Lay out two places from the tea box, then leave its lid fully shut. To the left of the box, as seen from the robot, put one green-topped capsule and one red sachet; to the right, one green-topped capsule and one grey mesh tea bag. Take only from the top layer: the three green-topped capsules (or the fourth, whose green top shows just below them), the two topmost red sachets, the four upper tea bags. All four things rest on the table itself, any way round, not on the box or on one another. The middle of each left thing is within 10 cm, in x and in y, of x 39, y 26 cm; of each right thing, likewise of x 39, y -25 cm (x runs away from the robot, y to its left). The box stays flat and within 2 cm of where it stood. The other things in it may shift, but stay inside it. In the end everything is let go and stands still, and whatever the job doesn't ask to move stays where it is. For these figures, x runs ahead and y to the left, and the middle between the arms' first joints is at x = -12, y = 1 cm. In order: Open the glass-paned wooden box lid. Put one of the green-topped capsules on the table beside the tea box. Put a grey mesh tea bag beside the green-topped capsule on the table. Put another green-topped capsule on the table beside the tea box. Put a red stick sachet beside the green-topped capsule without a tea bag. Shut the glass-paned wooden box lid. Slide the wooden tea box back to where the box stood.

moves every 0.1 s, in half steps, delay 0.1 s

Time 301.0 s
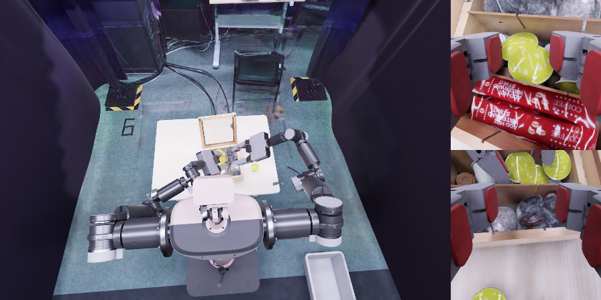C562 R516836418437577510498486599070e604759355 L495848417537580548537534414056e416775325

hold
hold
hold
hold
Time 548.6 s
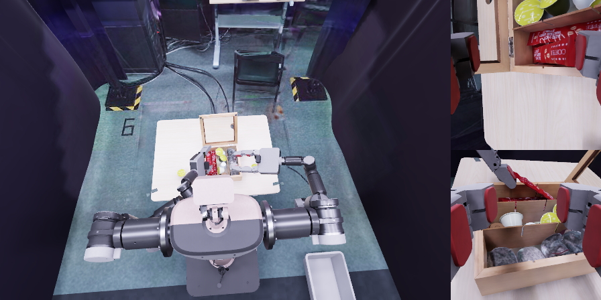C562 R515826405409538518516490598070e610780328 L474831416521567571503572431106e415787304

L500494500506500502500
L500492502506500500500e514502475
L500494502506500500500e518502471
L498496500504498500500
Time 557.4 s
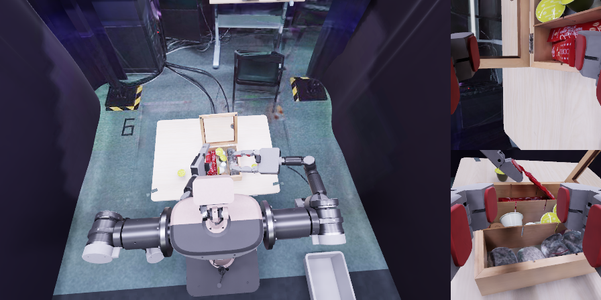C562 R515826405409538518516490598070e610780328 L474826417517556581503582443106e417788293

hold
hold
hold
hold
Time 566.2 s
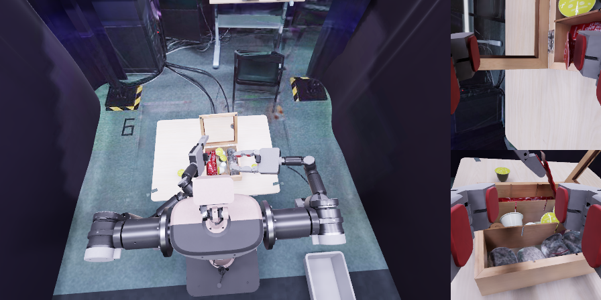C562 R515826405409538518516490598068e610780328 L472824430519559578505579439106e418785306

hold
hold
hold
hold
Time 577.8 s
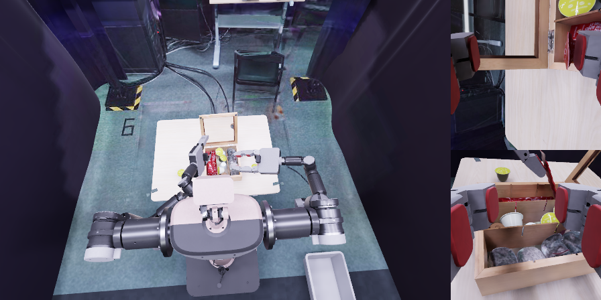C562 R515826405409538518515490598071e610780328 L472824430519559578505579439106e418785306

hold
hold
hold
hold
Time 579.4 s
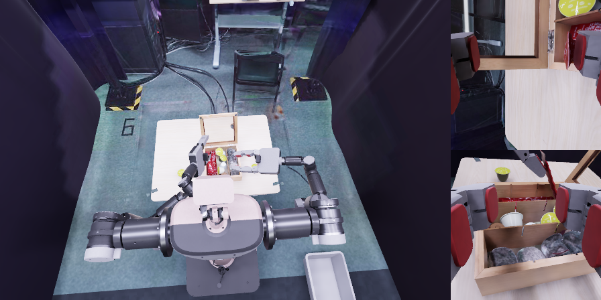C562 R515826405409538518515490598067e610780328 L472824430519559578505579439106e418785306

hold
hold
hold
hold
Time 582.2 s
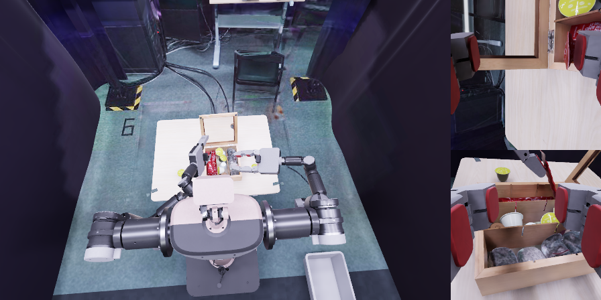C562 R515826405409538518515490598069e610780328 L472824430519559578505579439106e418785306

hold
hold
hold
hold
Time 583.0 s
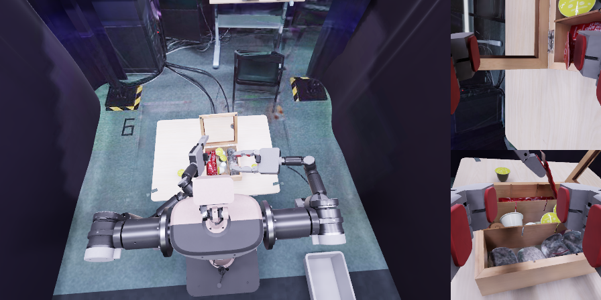C562 R515826405409538518515490598069e610780328 L472824430519559578505579439106e418785306

hold
hold
hold
hold
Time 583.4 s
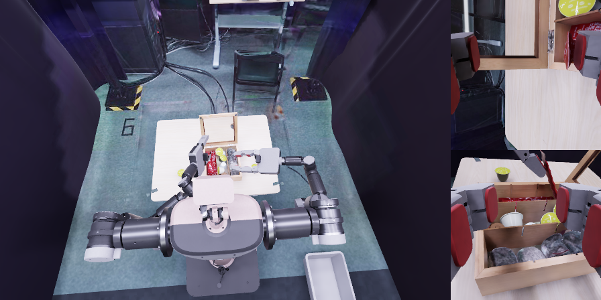C562 R515826405409538518515490598068e610780328 L472824430519559578505579439106e418785306

hold
hold
hold
hold
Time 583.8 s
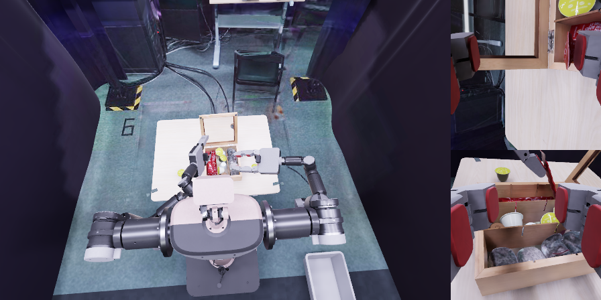C562 R515826405409538518515490598069e610780328 L472824430519559578505579439106e418785306

hold
hold
hold
hold
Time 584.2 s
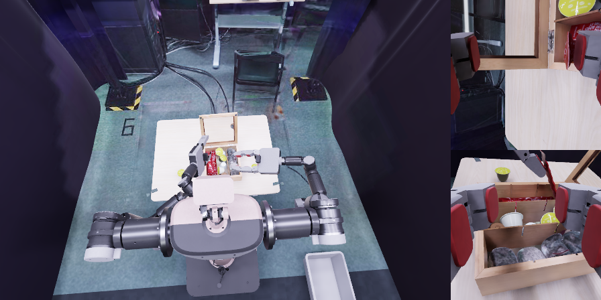C562 R515826405409538518515490598071e610780328 L472824430519559578505579439106e418785306

hold
hold
L500514500492500499460
L502528498484502497460
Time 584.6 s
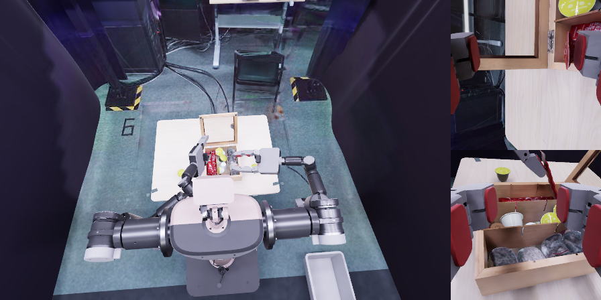C562 R515826405409538518515490598070e610780328 L472825430518561577505578438083e418784307

L504528500482502495460
L502528500482502495460e481486549
L502528500482502495486e472484556
L498528504484502499483
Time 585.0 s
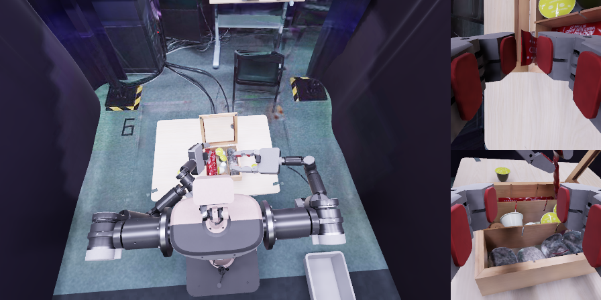C562 R515826405409538518515490598069e610780328 L473832429522570568507568427019e418782314

L500526504482502497500
L502526502482502495508e481476549
L502514502490502497500e474486536
L496498506
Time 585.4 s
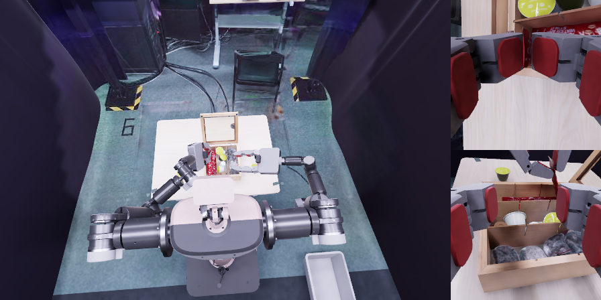C562 R515826405409538518515490598069e610780328 L474837429526577559507559420007e415778322

L499480492
L501462482
L503450482e493496512
L501450480e491494515
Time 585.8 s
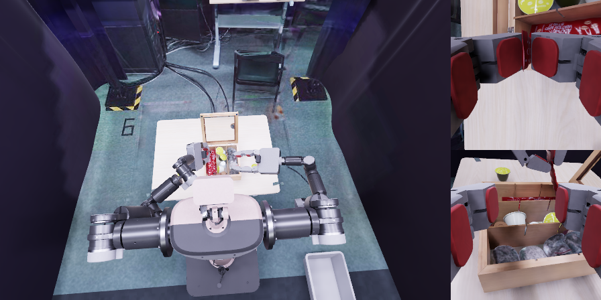C562 R515826405409538518515490598068e610780328 L473832426525578558507558419007e413777324

L501442484
L495436486
L493428486
L493426486
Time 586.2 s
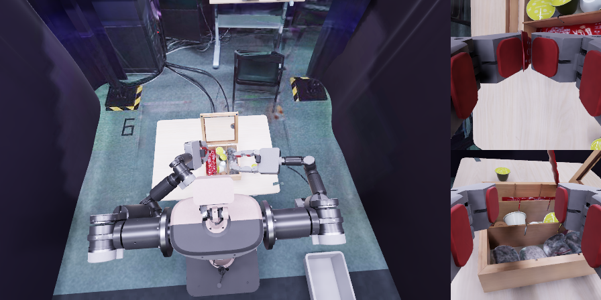C562 R515826405409538518515490598069e610780328 L471821423524578558507558419007e413775327

L496456494e497484520
L502486500e489494511
hold
hold
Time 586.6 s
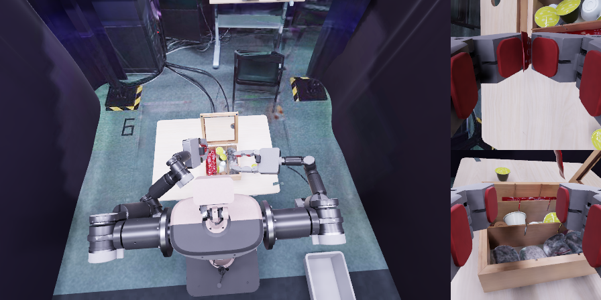C562 R515826405409538518515490598070e610780328 L471813421526577558506559419007e414773329

hold
hold
hold
hold
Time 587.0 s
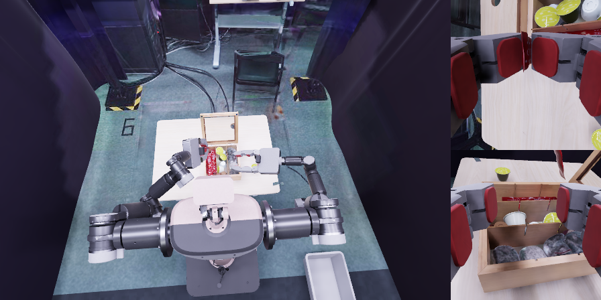C562 R515826405409538518515490598070e610780328 L471813421526577558507559419007e414773330

hold
hold
hold
hold
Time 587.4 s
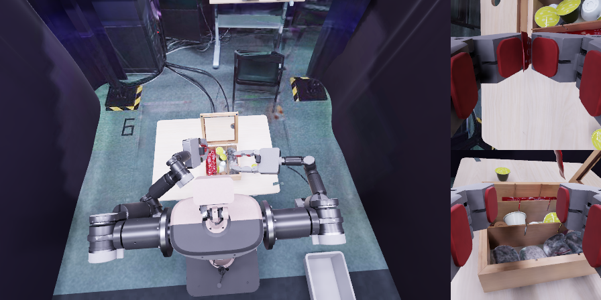C562 R515826405409538518515490598067e610780328 L471813421526577558507559419007e414773330

hold
hold
hold
hold
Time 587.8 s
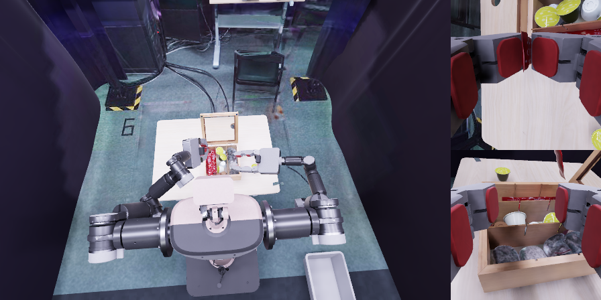C562 R515826405409538518515490598068e610780328 L471813421526577558507559419007e414773330

hold
hold
hold
hold
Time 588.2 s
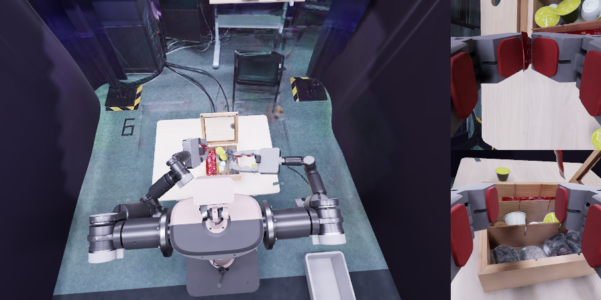C562 R515826405409538518515490598069e610780328 L471813421526577558507559419007e414773330

hold
hold
hold
hold
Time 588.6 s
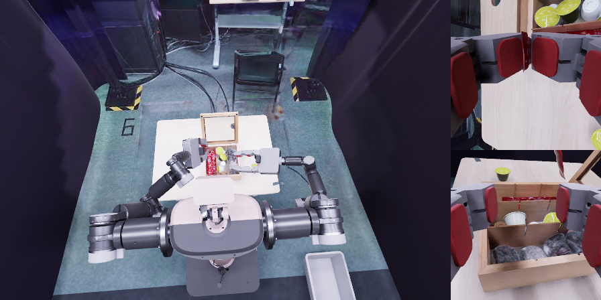C562 R515826405409538518515490598070e610780328 L471813421526577558507559419007e414773330

hold
hold
hold
hold
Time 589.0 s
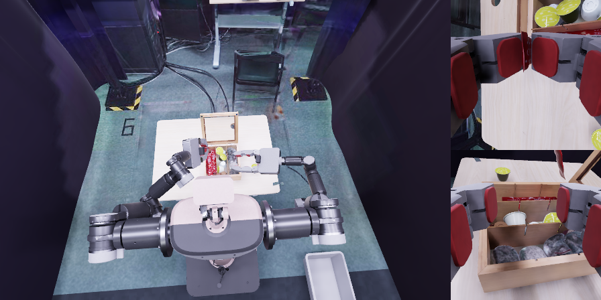C562 R515826405409538518515490598070e610780328 L471813421526577558507559419007e414773330

hold
hold
hold
hold
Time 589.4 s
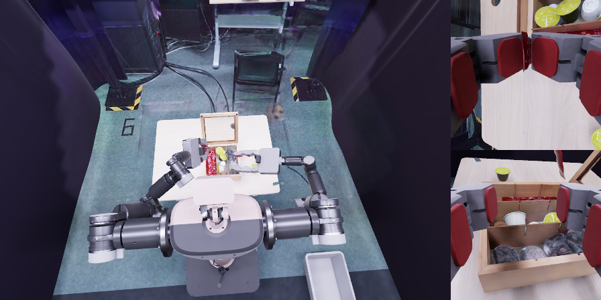C562 R515826405409538518515490598069e610780328 L471813421526577558507559419007e414773330

hold
hold
hold
hold
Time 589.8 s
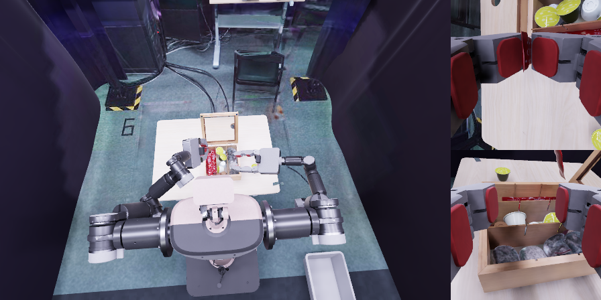C562 R515826405409538518515490598068e610780328 L471813421526577558507559419007e414773330

hold
hold
hold
hold
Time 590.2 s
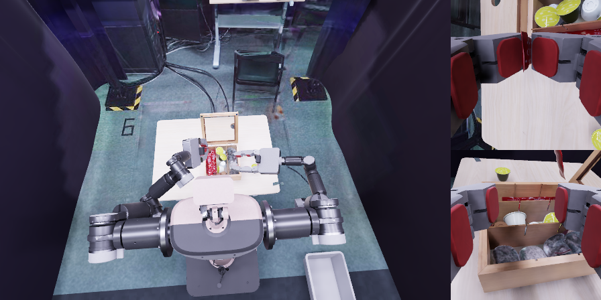C562 R515826405409538518515490598069e610780328 L471813421526577558507559419007e414773330

hold
hold
hold
hold
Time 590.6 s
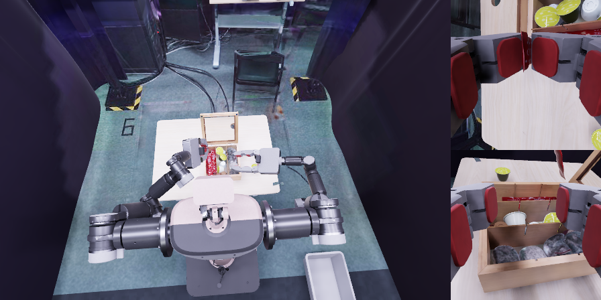C562 R515826405409538518515490598070e610780328 L471813421526577558507559419007e414773330

hold
hold
hold
hold
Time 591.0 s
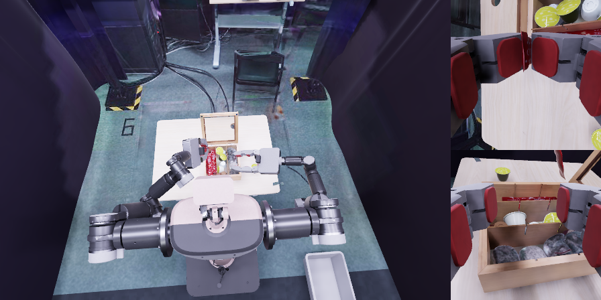C562 R515826405409538518515490598070e610780328 L471813421526577558507559419007e414773330

hold
hold
hold
hold
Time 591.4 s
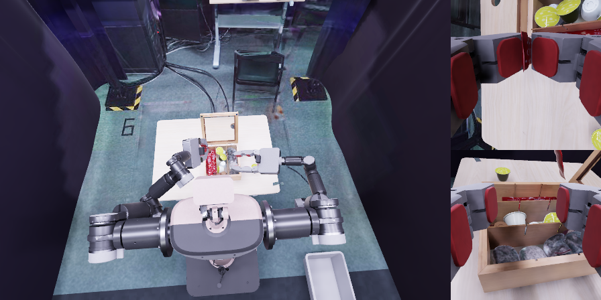C562 R515826405409538518515490598069e610780328 L471813421526577558507559419007e414773330

hold
hold
hold
hold
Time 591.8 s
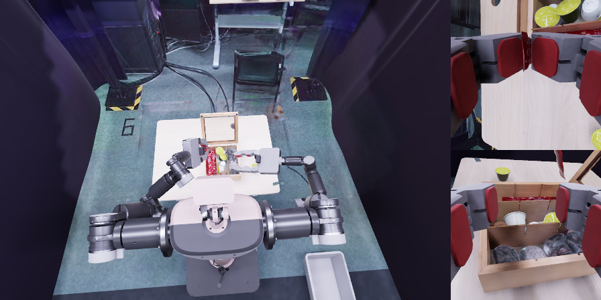C562 R515826405409538518515490598068e610780328 L471813421526577558507559419007e414773330

hold
hold
hold
hold
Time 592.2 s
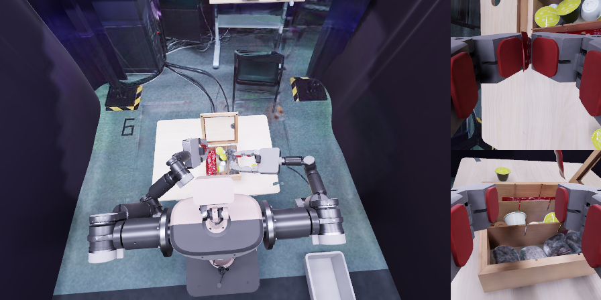C562 R515826405409538518515490598070e610780328 L471813421526577558507559419007e414773330

hold
hold
hold
hold
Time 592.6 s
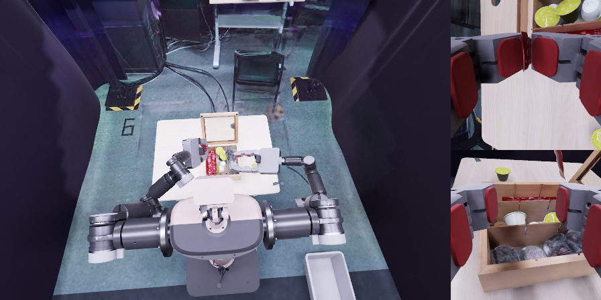C562 R515826405409538518515490598070e610780328 L471813421526577558507559419007e414773330

hold
hold
hold
hold
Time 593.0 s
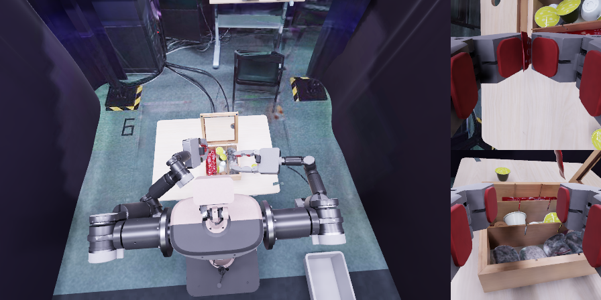C562 R515826405409538518515490598070e610780328 L471813421526577558507559419007e414773330

hold
hold
hold
hold
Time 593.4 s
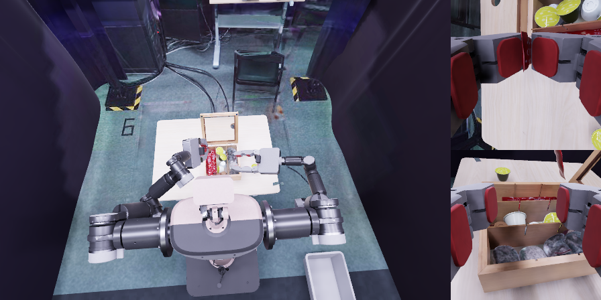C562 R515826405409538518515490598069e610780328 L471813421526577558507559419007e414773330

hold
hold
hold
hold
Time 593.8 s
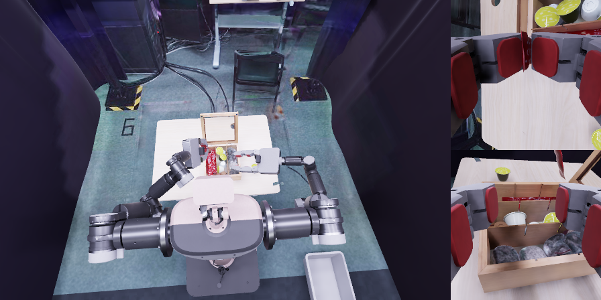C562 R515826405409538518515490598068e610780328 L471813421526577558507559419007e414773330

hold
hold
hold
hold
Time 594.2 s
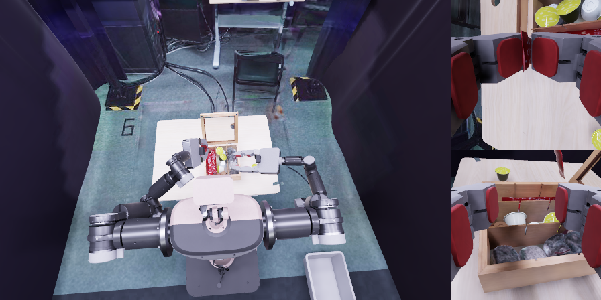C562 R515826405409538518515490598069e610780328 L471813421526577558507559419007e414773330

hold
hold
hold
hold
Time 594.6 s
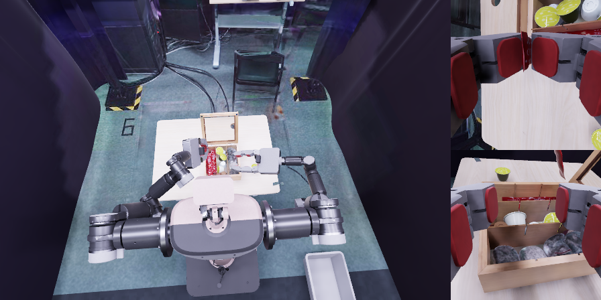C562 R515826405409538518515490598070e610780328 L471813421526577558507559419007e414773330

hold
hold
hold
hold
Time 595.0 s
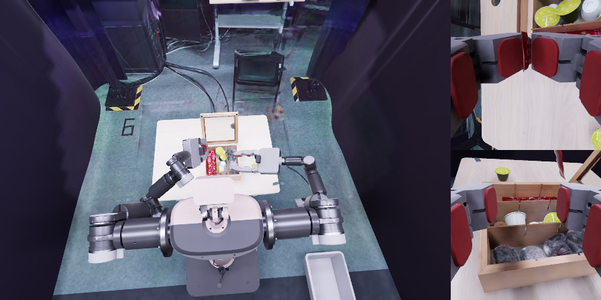C562 R515826405409538518515490598070e610780328 L471813421526577558507559419007e414773330

hold
hold
hold
hold
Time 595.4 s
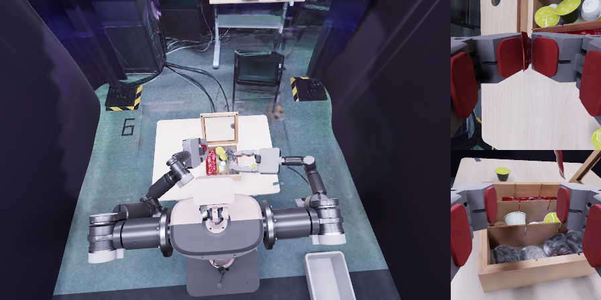C562 R515826405409538518515490598069e610780328 L471813421526577558507559419007e414773330

hold
hold
hold
hold
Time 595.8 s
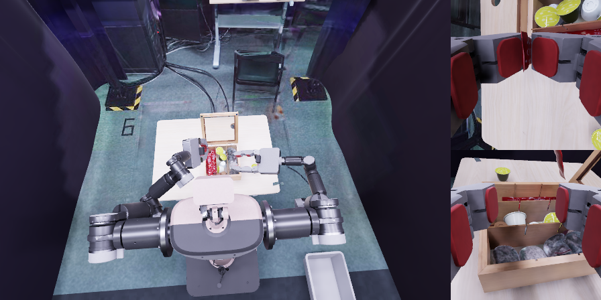C562 R515826405409538518515490598068e610780328 L471813421526577558507559419007e414773330

hold
hold
hold
hold
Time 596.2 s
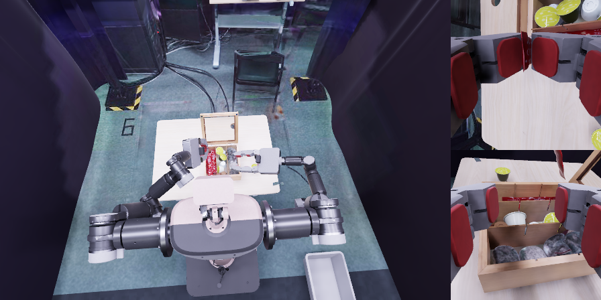C562 R515826405409538518515490598069e610780328 L471813421526577558507559419007e414773330

hold
hold
hold
hold
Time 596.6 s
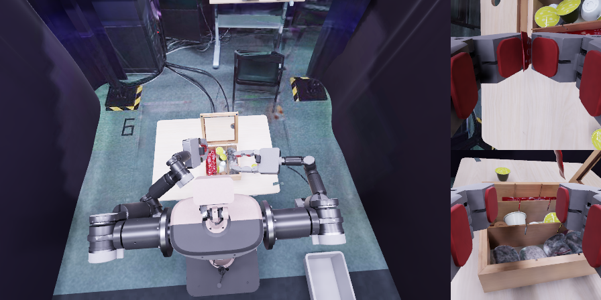C562 R515826405409538518515490598070e610780328 L471813421526577558507559419007e414773330

hold
hold
hold
hold
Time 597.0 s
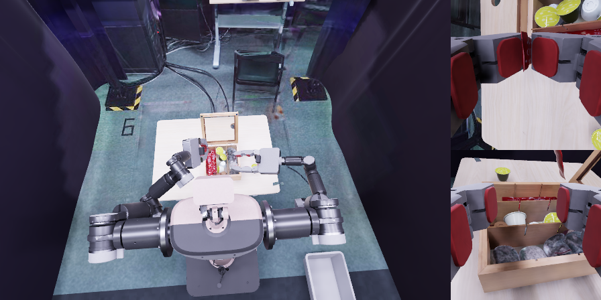C562 R515826405409538518515490598070e610780328 L471813421526577558507559419007e414773330

hold
hold
hold
hold
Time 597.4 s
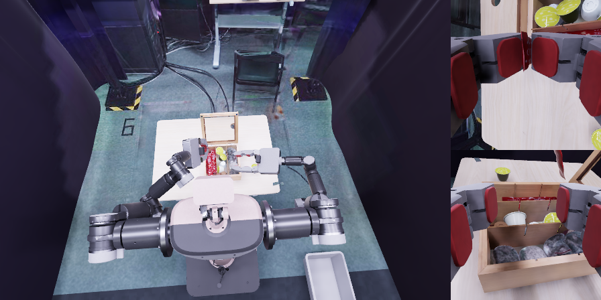C562 R515826405409538518515490598069e610780328 L471813421526577558507559419007e414773330

hold
hold
hold
hold
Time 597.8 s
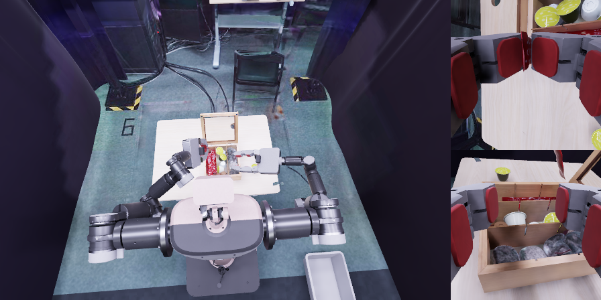C562 R515826405409538518515490598068e610780328 L471813421526577558507559419007e414773330

hold
hold
hold
hold
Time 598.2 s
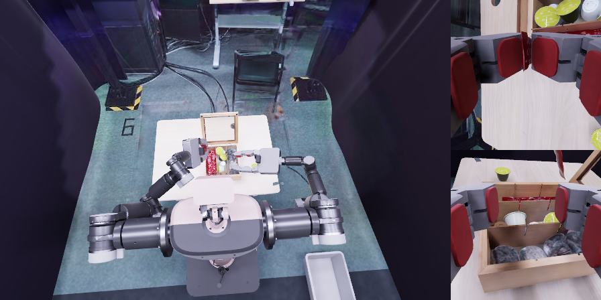C562 R515826405409538518515490598069e610780328 L471813421526577558507559419007e414773330

hold
hold
hold
hold
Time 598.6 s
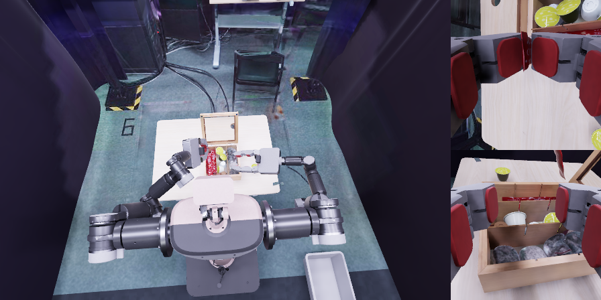C562 R515826405409538518515490598070e610780328 L471813421526577558507559419007e414773330

hold
hold
hold
hold
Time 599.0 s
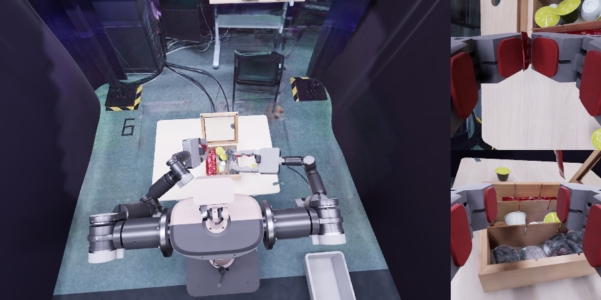C562 R515826405409538518515490598070e610780328 L471813421526577558507559419007e414773330

hold
hold
hold
hold
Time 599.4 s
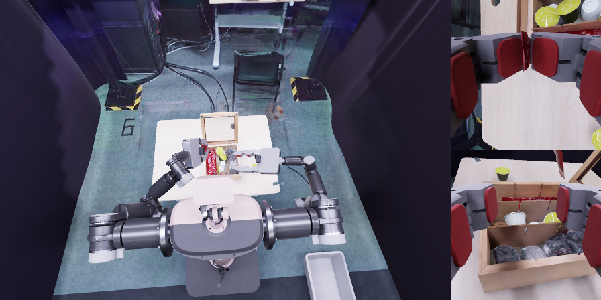C562 R515826405409538518515490598069e610780328 L471813421526577558507559419007e414773330

hold
hold
hold
hold
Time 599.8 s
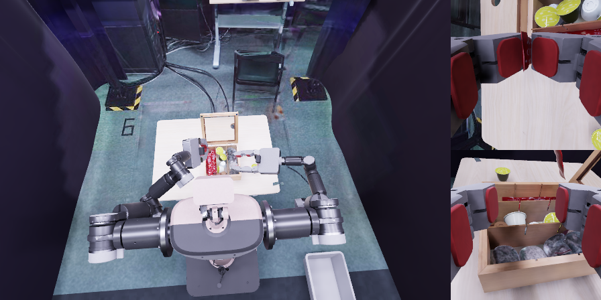C562 R515826405409538518515490598068e610780328 L471813421526577558507559419007e414773330

hold
hold
hold
hold
